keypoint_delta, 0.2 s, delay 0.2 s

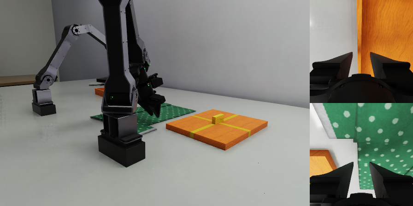R -2 223 760, 32 90 29, -67 0 74, 33. L -186 202 1252, 18 97 16, -64 0 77, 36. Camera 260, 0 23 97, 100 0 0

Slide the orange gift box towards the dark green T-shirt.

R500500500503500496497500503 L499499500507499499501499506
